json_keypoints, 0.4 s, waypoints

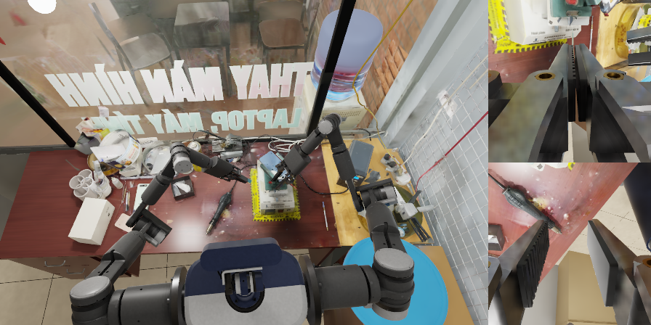R 454 -169 314, -18 48 -86, -93 -37 -2, 29. L 474 -32 332, -3 -66 -75, -3 -75 66, 1. Camera -91 -10 1426, 51 -2 -86, -9 -100 -3
{"right": {"points": [475.5, -227.2, 417.1, 477.1, -160.1, 314.6, 431.2, -178.3, 313.9]}, "left": {"points": [477.0, 47.3, 421.8, 473.3, -40.2, 339.0, 473.8, -24.2, 324.9]}}

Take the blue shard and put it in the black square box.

{"right": {"points": [490.4, -182.4, 429.1, 478.1, -147.4, 312.4, 443.9, -181.9, 315.8]}, "left": {"points": [532.5, 150.3, 389.2, 528.4, 72.7, 297.3, 529.4, 88.9, 285.7]}}
